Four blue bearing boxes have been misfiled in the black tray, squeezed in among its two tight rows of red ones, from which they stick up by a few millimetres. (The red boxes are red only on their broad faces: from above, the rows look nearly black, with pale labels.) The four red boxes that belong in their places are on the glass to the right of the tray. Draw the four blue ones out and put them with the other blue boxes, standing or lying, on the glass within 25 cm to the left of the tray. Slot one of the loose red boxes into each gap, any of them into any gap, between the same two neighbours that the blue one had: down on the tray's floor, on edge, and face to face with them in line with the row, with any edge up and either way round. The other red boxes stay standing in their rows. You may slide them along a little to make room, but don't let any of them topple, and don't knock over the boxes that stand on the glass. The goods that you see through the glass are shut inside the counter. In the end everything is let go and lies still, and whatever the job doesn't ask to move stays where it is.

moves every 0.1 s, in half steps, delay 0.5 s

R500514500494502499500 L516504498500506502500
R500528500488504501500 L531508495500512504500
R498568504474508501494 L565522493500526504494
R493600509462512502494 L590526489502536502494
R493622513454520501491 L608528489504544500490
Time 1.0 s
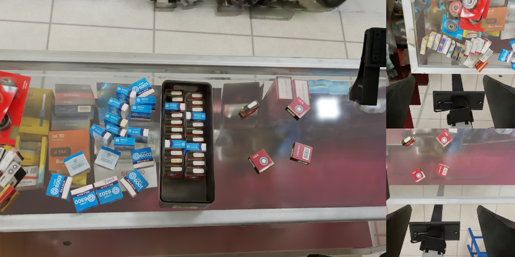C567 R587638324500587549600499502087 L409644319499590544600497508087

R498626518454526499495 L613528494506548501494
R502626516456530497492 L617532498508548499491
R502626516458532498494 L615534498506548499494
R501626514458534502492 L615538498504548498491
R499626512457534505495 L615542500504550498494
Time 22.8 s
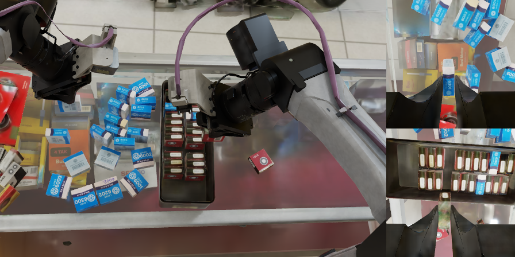C567 R525681322448586497496501600015 L468692339552585497508491401015

R505518509504502502490 L506494503509506495490
R503508508 L506490501507504495490
R502502504 L506490501507504495490
R501498506 L504490498505504494490
R501496506 L504492496505504494490
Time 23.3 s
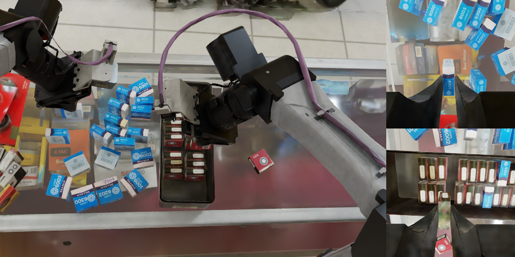C567 R524689321450586496499503600015 L468699339553585498505494400015

R501496506 L504490496505504494490
R501496506 L504490496505504494490
R501496506 L505490494505504494490
R501496506 L505490494505504494490
R502496504 L505490494504504496490
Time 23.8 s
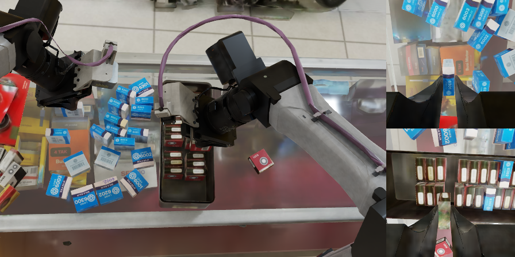C567 R524691321449586497499503600015 L468699340553585499505496400015

R502498504 L504488496505504494490
L504488496505504494490
L504488496505504494490
L504488496505504494490
L504488496505504494490
L504488498505504494490
L504486498504504496490
L504484500504502496490
L504484500
L504484500
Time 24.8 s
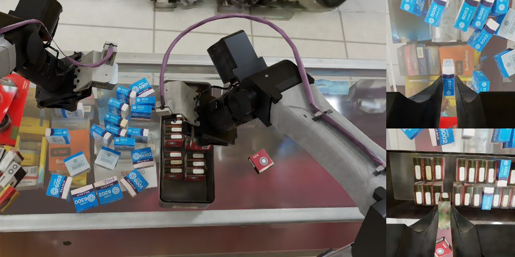C567 R524691322449586498499502600015 L468699339553584498504495400015

R498502498 L502490498
R494508497 L500498496502502498490
R492510499 L501508494
R490512499 L501516494500502498490
R492510499 L500516496
R494510499 L502514500502500498490
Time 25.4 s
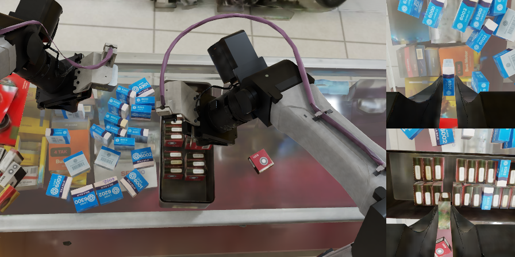C567 R524691322449586498499502600015 L468700339554584498503496400015

R494510497 L504508504504500498517
R494508497 L504504502502500498517
R494506497 L502504500500500498514
R494504497
R494504497 L503478506504500498500
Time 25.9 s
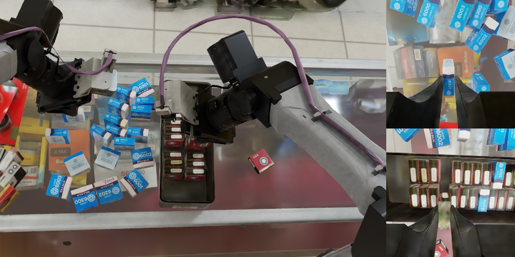C567 R524691323448585499499500600015 L468703339554584498502496400015

R494504497 L506454517508500497500
R494504497 L508426523513500495500
R494504497 L511400531517500494500
R494504497 L481396524515496496500
R494500497 L454402517512494497500
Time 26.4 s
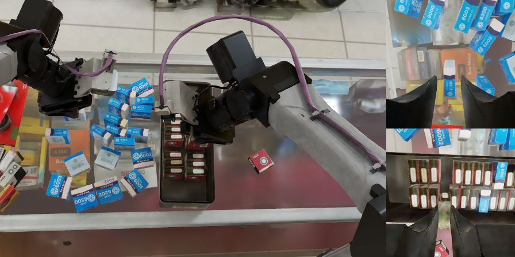C567 R524692323448585499499501600015 L469703340555584500502498400030

R496498500 L426426510506494499500
L417446505504496498500
R496498500 L438466497502504498500
R496498500 L463474492502510498500
L488474499506512499500
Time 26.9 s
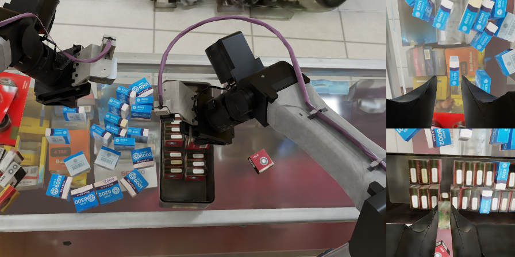C567 R523693323449586498500502600015 L464690341555583501505498400030

L497476506510508497500
L499478510510504497500
L499478508506502497500
L497478506
L499478508506500499500
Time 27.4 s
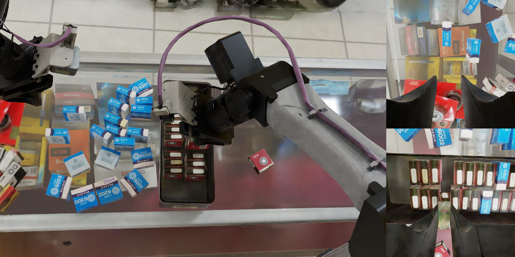C567 R523693323449586498500502600015 L454687338554584497504494400030

R500498504 L497480508506500499500
R500498504 L497480508506498499500
R500498504 L497480508506498499500
R500498504 L497480506
R500498504 L497480506
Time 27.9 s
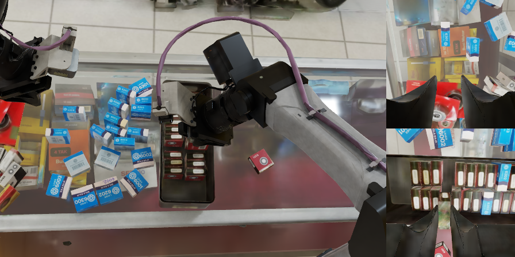C567 R523693323449586498499502600015 L454687338555584497502495400030

R500498504 L497480506
R500496504 L497480506
R500500502 L497480506
R500502502498500500490 L497480508
R500512500496500498490 L499480508
R500522500492500495490 L497482508
R502522496494500497490 L497482508
R505518492 L497482506
R503514492502500500490 L497482506
R507520489502500500490 L499482506
R507520487502500500490 L497482506
R507514491502500500490 L497482506
R505506492504500500490 L497482506
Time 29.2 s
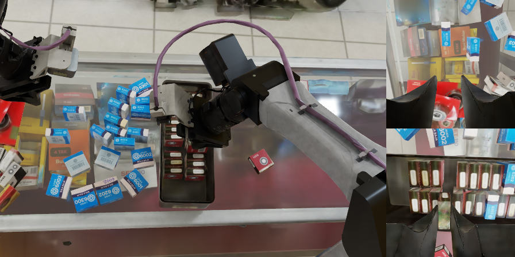C567 R523696323450586496500505600015 L454687338555584498502496400030

R505502494 L499482506
R507502491502500500514 L499482506
R507500491500502500509 L499484506
R509500491500502500507 L499486506
R509500489 L499488506
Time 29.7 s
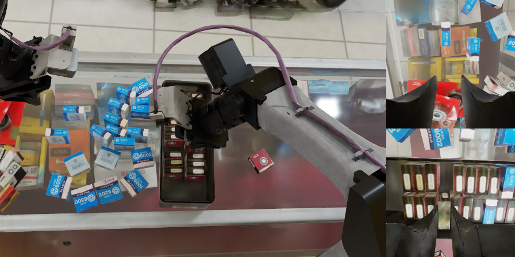C567 R522699324449586498499502600015 L454687338555584498502496400030

R509500489 L498490504
R509500489 L498492502
R509500489 L498492502
R507500491 L500492502
R505498494 L500492502
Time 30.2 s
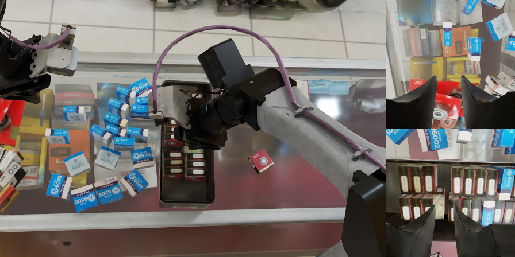C567 R522699324448586498500502600024 L454685339555584499502497400030

R497474508506500503500 L500494502
R492448519512500505500 L500494502
R487412525513500507500 L500494502
R485384531517500510500 L500494502
R514402540512510499504
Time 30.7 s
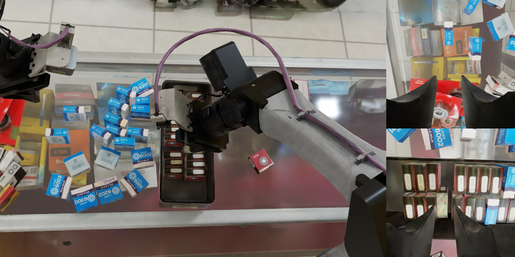C567 R522699323448586498500502600024 L454685339555584499502498400030

R548432541505522488500
R583476551497534475510 L519498496500502498500
R608502564493544467507 L535498492498504498500
R617514573492548463511 L576500486498508496500
R621522575488548461507 L615500482498510496500
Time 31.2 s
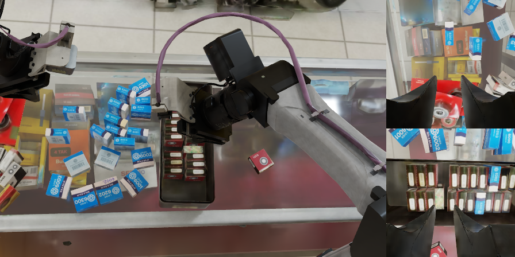C567 R522686325447585503500497600025 L454685339555584500502498400030

R624520580488550461511 L647502483497508494500
R626516582490550461507 L656506487493502491500
R628516578488548461511 L660512493491496491500
R629518576486548462507 L660526493487494493500
R630520578486548464510 L660538491482492496500
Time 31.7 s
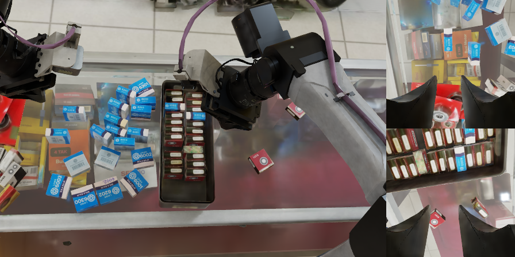C567 R543685335468594508528502596042 L465684338556583498497500400030

R632522578484550464507 L658540491482490496500
R621528555482544466508 L657538497486490497500
R605536535479538470505 L655538500490488499500
R572538502478524476500 L627554499488486503500
R546538483482516482500 L601570495485484506500
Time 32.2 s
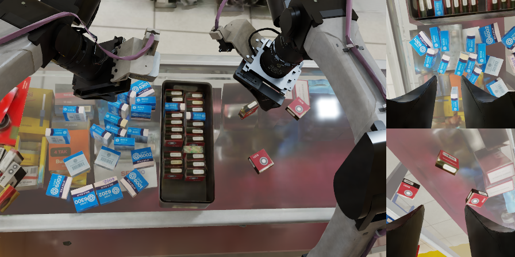C567 R564688348491599505555501584056 L495680338563577500494504400030

R528540485489508489500 L553580496485484510500
R519548488491506493500 L524580499487484511500
R512548499496502496500 L510572503491490507500
R505546507500500500500 L508574503493494505500
R506534503 L502572496493498509500
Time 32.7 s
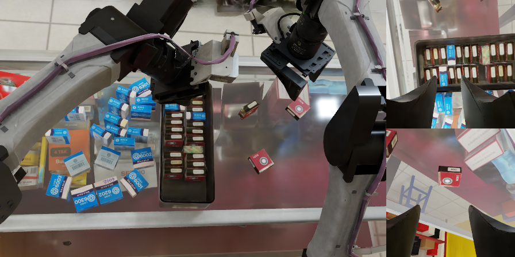C567 R581694353507599491572501570064 L526681338569573500498501400030

R506522497 L501562492491498509500
R509516495 L499558492491498509500
R509516495 L499558492491498509500
R509516495 L501558490491500511500
R509516495 L501556490493500509500
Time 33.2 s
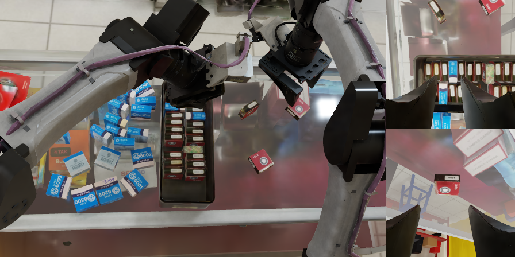C567 R581700354508599493572500569064 L529684340570571502502501400030

R509516495 L501556492493500509500
R506516497 L501556492493500509500
R506514497 L501556492493500509500
R506514497 L501556492493500509500
R506514497 L501556492493500509500
R506514497 L501556492493500509500
R506514497 L499554494493498509500
R506514497 L499544494493498509500
R506512499 L500526496495498506500
R506506499 L502510496
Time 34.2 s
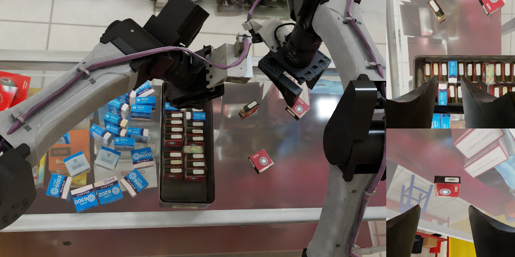C567 R581700353508599492572500569064 L529685340570571502502501400030

R506502501 L504504496
R506502501 L502506496
R504502500 L502504496
R504502500 L502506496
R504502500 L502506496
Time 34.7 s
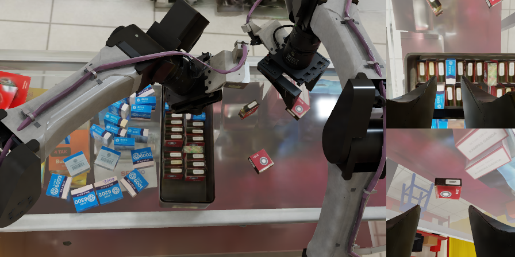C567 R581702353508599490572501569064 L528691339568574500503498400030

R504502500 L502504496
R504502500 L502506496
L502504496
L502504496
L502506496
L502506496
L502506496
L502506496
R503510492498498500500 L499522490498500504500
R503522486494496499500 L494540483495500508500
R506534485494494499500 L494554483495500508500
R505540490496492500500 L497554488
R505542494498492500500 L501548492
R502540496498494500500 L503544494
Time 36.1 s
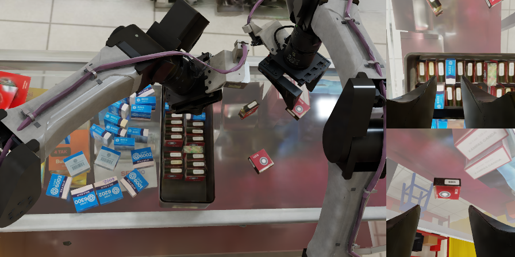C567 R582703353508599490572501569064 L528691339568574500503498400030

R502532500 L503536494
R502524502500498498500 L499538490
R502514504502500498492 L497532488
R502514504502500498492 L492532483493500505500
R498512500500500500460 L492530485493500507470
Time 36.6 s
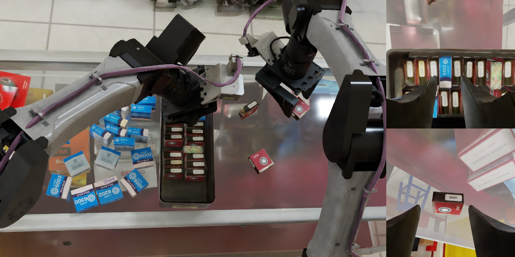C567 R582712352508599489569503572064 L527701338566575500503497400030

R496512498500500502460 L494528485495500508470
R491510493497500506460 L493524491497500508486
R491510491498500504461 L495522493497500506486
R491484505504500504461 L497500494499500506486
R490458517510500505461 L497480492500500504490
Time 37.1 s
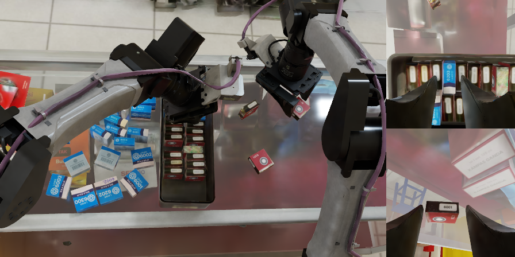C567 R584713354511599492569498572040 L529701339569573500503498400015

R490434521512500505490 L499466494502500502490
R489410527513500505490 L505452494
R502400514519510512490 L508434499506502499490
R516400500524520519490 L513418505511502495490
R520416486531532529490 L519402510513502489490
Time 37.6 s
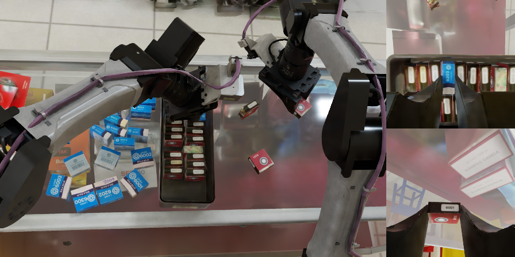C567 R584712354511599492569499572040 L528701338568574500503496400015

R516434478534540536490 L519394510513502489490
R500458484542542541490 L519378510513502489490
R489474493548544543490 L523364514515502488490
R480478496552544542490 L470390519509498491490
R478476496552544542490 L415428521500494498490
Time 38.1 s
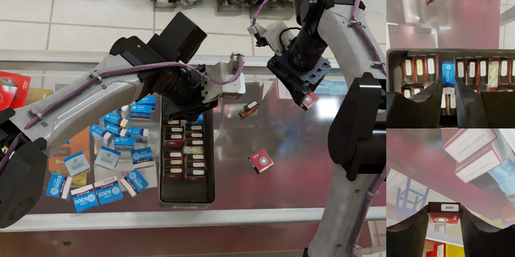C567 R587702354504600498574499567040 L527696337566576499504495400015

R478476498552542540490 L365472526494494501490
R478480498553542536490 L338474545502494496490
R482486498553544530490 L339466553511500491490
R488492499552546524490 L352464551515506488490
R486496502552544522490 L360472549518510486490
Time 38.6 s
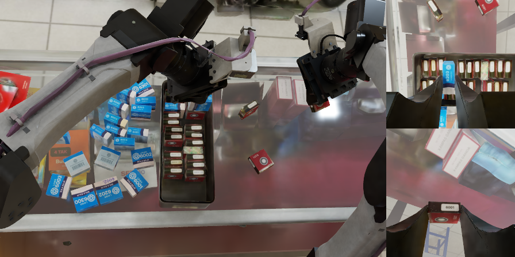C567 R591702354488593534590496543040 L525681338566575499504494400015

R484502502550544519490 L358482549517512488490
R487512505547544515490 L378494533513514489490
R487522507545544511490 L401506522513518489490
R501518514544544507490 L450524499509522491490
R513524511536544506490 L484536482505524492490
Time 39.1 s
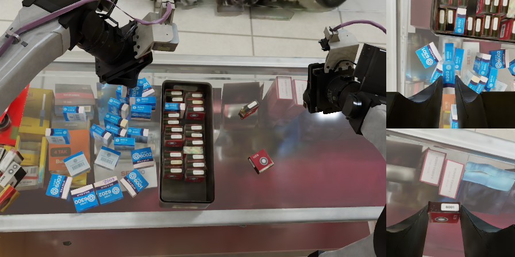C567 R590703357491567574599495516040 L490686350564577501513490401015

R523502512532538505490 L502540484505518492490
R525484513530530503490 L507538495505514492490
R517478512524518503490 L510526503509508495490
R505484509516508504490 L511518509511506495490
R496490504508504505490 L508510505506504497490
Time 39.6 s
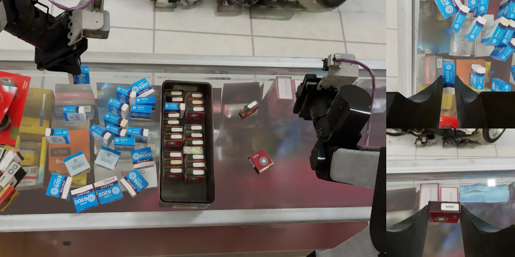C567 R590706363513531594599496488040 L470692353566575499508492401015

R494490503506502505490 L506500499502504496490
R494490503506502505490 L506496499502504496490
R492490503506500505490 L506496499502504496490
R492490503 L506496499502504496490
R492490503 L506496499502504496490
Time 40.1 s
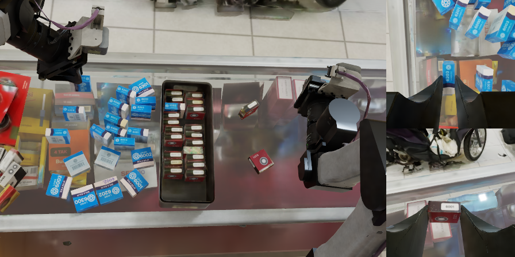C567 R593704365521519596598498479040 L470697354567575500505496400015

R492490503 L506496499502504496490
R492490503 L506496499
R492490503 L504496498
R492490503 L504496498
R492490501 L502496500
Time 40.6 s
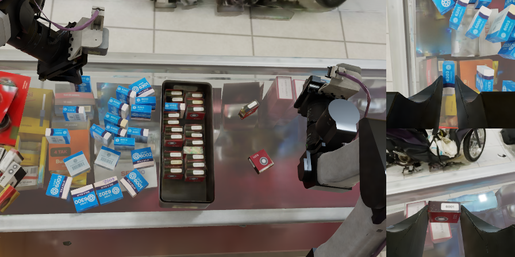C567 R594704365522518596598498478040 L470697354567575500505496400015

R494492501 L502496500
R494492501 L502496500
R496492502
R496492502
R496492502
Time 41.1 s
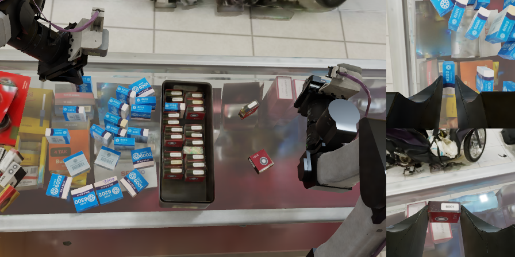C567 R593704365522518596598499478040 L470697354567574500503497400015

R496492502
R496492502
R498492502
R498492502
R500492502
R500492502
R500492500
R500492500
